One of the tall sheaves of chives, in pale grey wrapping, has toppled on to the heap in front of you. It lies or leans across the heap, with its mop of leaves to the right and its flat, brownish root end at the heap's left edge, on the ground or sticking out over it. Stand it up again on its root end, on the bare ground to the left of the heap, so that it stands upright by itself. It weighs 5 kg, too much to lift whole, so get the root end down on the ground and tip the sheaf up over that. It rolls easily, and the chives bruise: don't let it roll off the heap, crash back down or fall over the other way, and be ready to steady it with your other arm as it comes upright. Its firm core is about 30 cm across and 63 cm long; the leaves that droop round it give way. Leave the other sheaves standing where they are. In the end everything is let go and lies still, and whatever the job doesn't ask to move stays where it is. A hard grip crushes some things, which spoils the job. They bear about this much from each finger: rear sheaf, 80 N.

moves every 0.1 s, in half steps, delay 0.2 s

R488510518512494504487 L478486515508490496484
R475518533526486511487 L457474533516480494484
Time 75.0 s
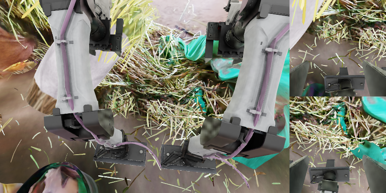C563 R559604336506589546599500488087 L464604348505588548599499490087

R461522537534480515479 L441460548524474491475
R449516533538476519486 L440448556532472489483
R445512533540472519479 L443444555534472487475
R445516533538472519486 L445442553534472485483
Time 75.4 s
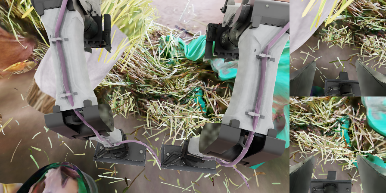C563 R557609344499580559600505494061 L455601353500584555600498503055

R445520531536472519481 L445446555532472485476
R445520529536472519488 L442450557532474485484
R456510515526476517494 L463462541524482487491
R456510511524478517490 L461468541522482487486
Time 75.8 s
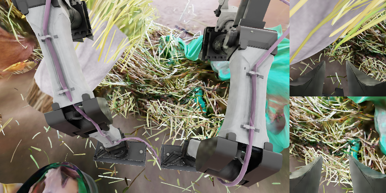C563 R551614352486565575599512508036 L444595362494574567598492518025

R458508517528478515490 L455468551524482489487
R460510511524480515494 L451468551524482491493
R460514509524480517492 L449480551522482489494
R460516513526480517492 L445482553524484489494
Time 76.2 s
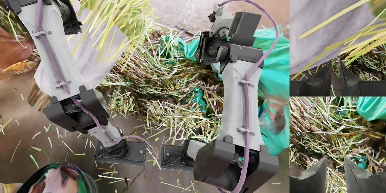C563 R546618356475554581597515520027 L436594369489568572595486527012

R460514509524482517495 L449484549522486491500
R460518507522482517494 L449498549516486490496
R460520509524480517494 L447508553516488490500
R462520505522480517500 L449510551514488490500
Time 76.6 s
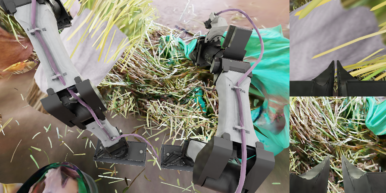C563 R543622361466539586594516529017 L426593377484561578592481534000

R462526503520480519500 L447516547512490490500
R462532505520480519500 L447524551512490490500
R464538505514480518500 L449522549512492490500
R464548505511480520494 L449526547510492490500
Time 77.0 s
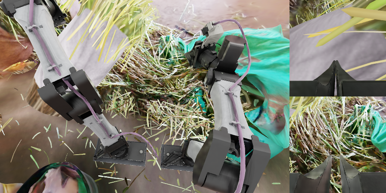C563 R539624364458521588591513540013 L416596386479556580589477539000

R464544505514480518494 L449528547508492490500
R464546503510480518500 L451522547510492492500
R468538497500484516500 L465504533510496494500
R470530495500484514496 L471486527512496498500
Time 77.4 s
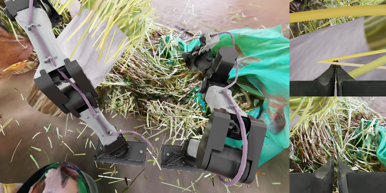C563 R536629367450506586586512549004 L408604393478556580586472543000

R472520497504486510500 L473474527516496500500
R474522499504488510500 L471476529516496500500
R476526497500488510500 L473486525512496498500
R480522497500490510500 L475488521510498498500
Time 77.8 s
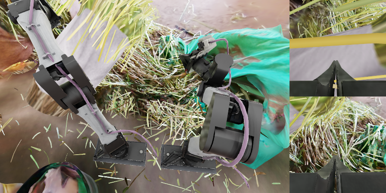C563 R533633368445500584583513554000 L404606396476554581584470544000

R482518498500490508500 L477484519510498500500
R482518498498492508500 L479478519512498500500
R482516498498492506500 L479476519512498500500
R482516498500492506500 L480478517512498500500
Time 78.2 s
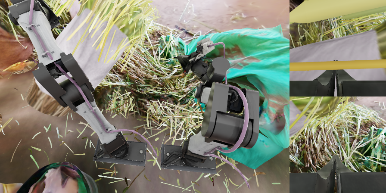C563 R532635369443495582581513557000 L401608399475553581583469546000

R484512496500492504500 L482480516510498500500
R486514494496494504500 L486478512508500500500
R486508494496496504500 L490476510508500502500
R488506496 L492476506508500502500
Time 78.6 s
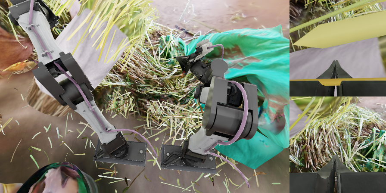C563 R531636370442494581580513558000 L400608400475552581583468546000

R488504496 L492478504508500500500
R490504496 L492478504508500500500
R492504496 L494480506508500500500
R496502498 L498484506
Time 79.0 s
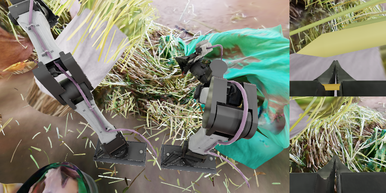C563 R530636369441494581579514559000 L399608400474552582583468546000

L502494504
hold
hold
hold
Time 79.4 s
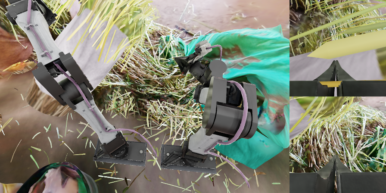C563 R530636369441494580579515559000 L399606401474549583583467545000

hold
R487516520492490508500 L504512504
R473530537482482514500 L508522506
R465538555473476519500 L512538506
R464524561475474521500 L520554503492500496500
R464522561477474523500 L522546501492500498500
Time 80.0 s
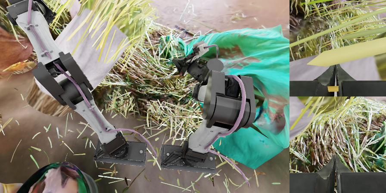C563 R526643373435498576573526563000 L398606403474547584583466544000

R464526559475474523500 L526538503494500498500
R462526557473472525500 L528534503494502500500
R460524559473472525500 L528534501494502498500
R458524557471472525500 L528532499494502498500
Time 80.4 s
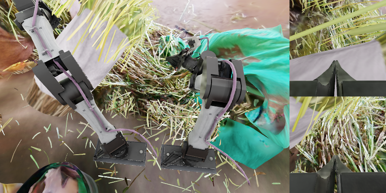C563 R520650383426500567560543567000 L399613404476549584583466544000

R458526557469472525500 L530532497492502496500
R457526555469472525500 L532534497492502496500
R454526557467472525500 L534540499490504494500
R451524555467472525500 L540550497488506492500
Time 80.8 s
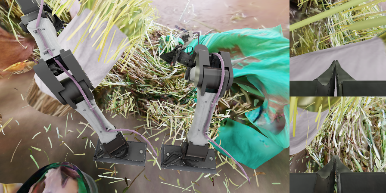C563 R513657393417499556544560567000 L400617405477550584583465544000

R448522557467472525500 L546558499484508492500
R447516553467474523500 L550564499482510490500
R449512545471476521500 L552570501482510490500
R455504537476480517500 L554574501480512487500
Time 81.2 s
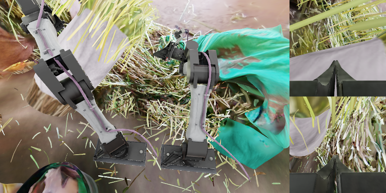C563 R504664402410496544526575561000 L400617405477549584582465544000

R475496525484488512500 L554574501480512487500
R481494522486490510500 L556578501480512487500
R483492526490492508500 L558580504480512487500
R481496526490492508500 L558584504478514485500
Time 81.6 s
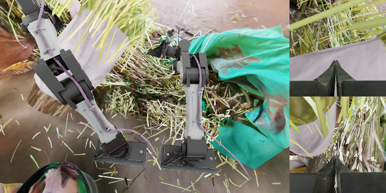C563 R498666406407493535514583554000 L401617405477550584582464544000

R479500521492494508500 L560584504478514485500
R484502518492494506500 L560586504478514485500
R488500518494496506500 L560586504478514485500
R490496518496496504500 L562588504478514485500
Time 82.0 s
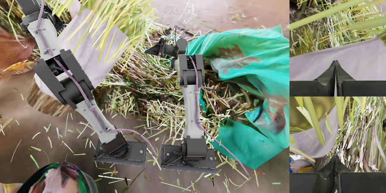C563 R495667409406491532509586550000 L401617405477550584582464544000

R489494520496496504500 L562590506478514483500
R490494518496496504500 L562592504478514483500
R494496512 L562592504478514483500
R498498508 L562592504476514483500
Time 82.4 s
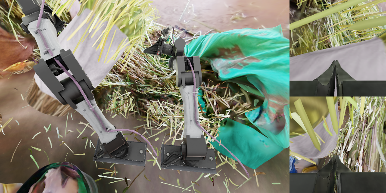C563 R493667411405490530506588548000 L401617405477550584582464544000

R500496508 L562592504478514485500
R502494510 L562590506478516485500
R500494510 L562592504476514483500
R502496508 L562592506478514483500
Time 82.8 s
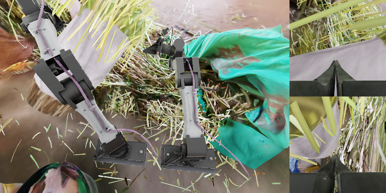C563 R492667411405490529505588546000 L401617405477550584582464544000

R502498504 L562590506478514485500
L562592504478516485500
L562592504478516485500
L564592498478514481500
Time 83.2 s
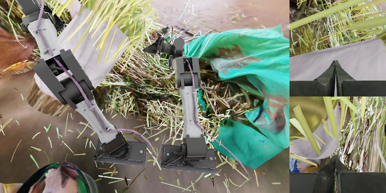C563 R492667412405490529505588547000 L401617405477550584582464544000

L566592492481514479500
L579586474480514481500
L591580454480512483500
L604574437478512485500
L612572417474512485500
L602578425470516483500
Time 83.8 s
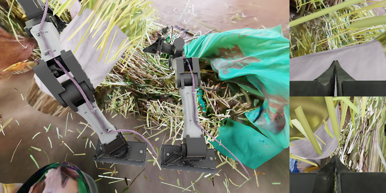C563 R492667412405490529505588547000 L403615405473543586581462544000

L594588424468516485500
L580592420470510489500
L565594406468502491500
L545598403466496493500
